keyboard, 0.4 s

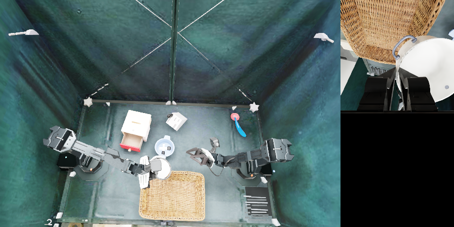R 128 1081 285, -92 -39 10, 25 -75 -61, 55. L -41 1114 182, 62 78 -9, -7 17 98, 4. Camera 1317, 2 90 43, 100 -2 0

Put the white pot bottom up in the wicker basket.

R> x1 L> d34 r12 w6 k1 e4 l8 x4
